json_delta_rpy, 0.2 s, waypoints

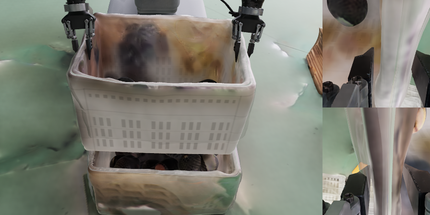R 652 -223 581, 42 8 -90, 3 99 10, 29. L 656 244 575, 42 -10 -90, 6 99 -9, 30. Camera 1452 -21 1149, -72 3 -70, 2 100 2

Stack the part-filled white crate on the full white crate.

{"right": {"position": {"x": 48.1, "y": 5.0, "z": 2.0}, "rotation": {"roll": 0.8, "pitch": -0.4, "yaw": -0.3}, "grip": 0.00}, "left": {"position": {"x": 50.1, "y": 7.0, "z": 4.0}, "rotation": {"roll": 0.1, "pitch": -0.8, "yaw": 0.8}, "grip": 0.00}}
